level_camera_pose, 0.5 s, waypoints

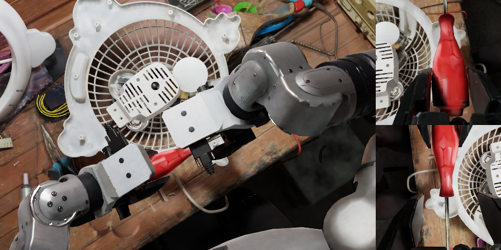R 19 590 123, -37 91 -20, -45 1 89, 51. L -43 628 88, 69 63 36, 43 4 -90, 33. Camera 782, 0 97 23, 100 0 0
R505647281463591480455501589051 L489657272569563536543504410033

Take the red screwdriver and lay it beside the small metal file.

R505648281462591481456501590052 L489657273569563537543506410017
